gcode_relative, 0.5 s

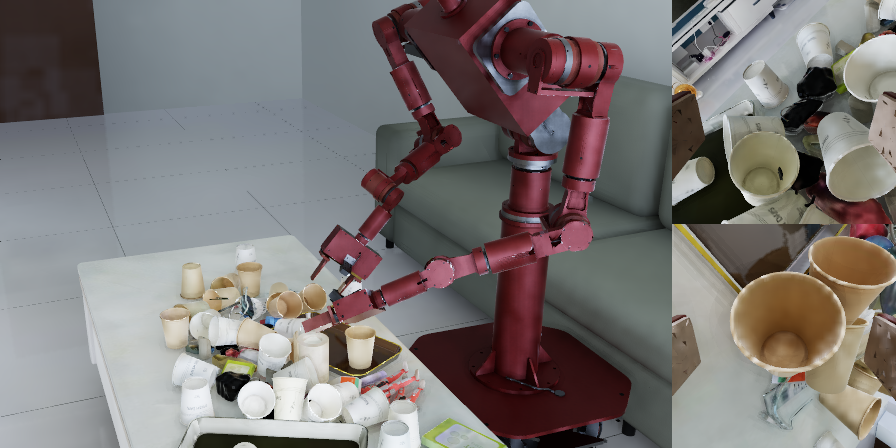R 333 -105 101, 63 -7 -77, 76 -15 63, 74. L 491 263 186, 84 -33 -43, -52 -72 -46, 73. Camera 964 1673 955, -33 -88 -34, -94 35 0

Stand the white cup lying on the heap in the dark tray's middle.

T1 G91 G1 X0.0 Y0.0 Z0.0 A0.0 B0.0 C0.0 S73.2
T2 G91 G1 X25.7 Y20.9 Z21.4 A4.2 B-1.6 C0.7 S74.0
